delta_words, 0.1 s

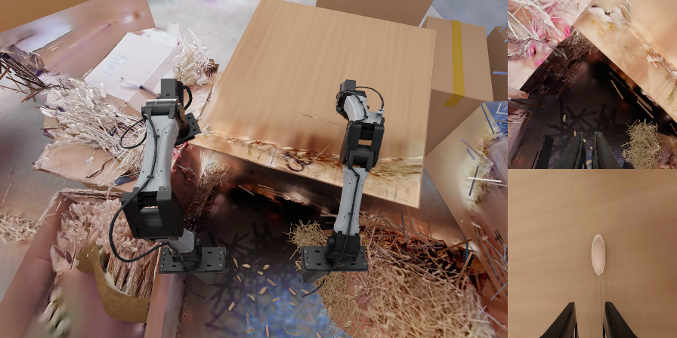R 467 918 690, 72 69 5, -31 38 -87, 19. L -205 737 513, -2 93 37, 90 -14 40, 8. Camera 1455, 1 88 47, 100 -1 0

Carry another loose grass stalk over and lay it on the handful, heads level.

R down 11 near 3 tipnear 1 open 1 L open 1
